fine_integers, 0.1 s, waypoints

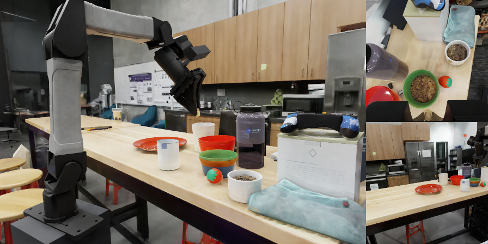R 339 -155 201, 18 -62 -76, -98 -2 -21, 10. Camera -265 -484 263, 84 52 -13, 52 -85 -3
33859,-15537,20119,18509,-19439,8691,993

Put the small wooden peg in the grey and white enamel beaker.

34673,-8976,18448,22760,-16125,9103,0
